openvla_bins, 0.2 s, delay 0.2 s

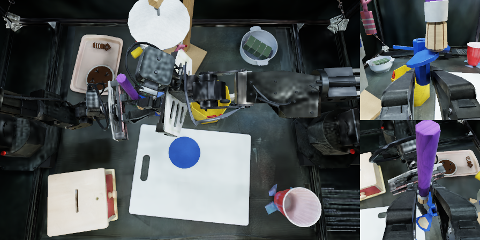R -85 -47 451, -84 -1 55, 16 -96 23, 15. L -62 -39 558, 99 -15 -6, 14 96 -23, 18. Camera 721, 1 -24 -97

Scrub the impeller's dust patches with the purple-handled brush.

138 127 131 128 128 128 0 128 128 128 128 128 128 0
